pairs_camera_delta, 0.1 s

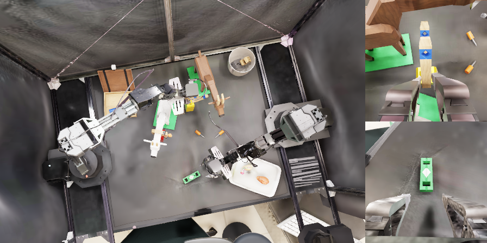R 101 224 1287, -68 46 57, -48 -87 13, 50. L 21 -95 1210, 48 7 88, 13 98 -15, 13. Camera 1346, 1 -15 -99

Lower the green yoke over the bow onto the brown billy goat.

R: rotation rx=+0.0 ry=-0.1 rz=+0.0 grip=-1 | L: position x=+11 y=-3 z=-1 rotation rx=-0.1 ry=-0.1 rz=+0.2 grip=-13
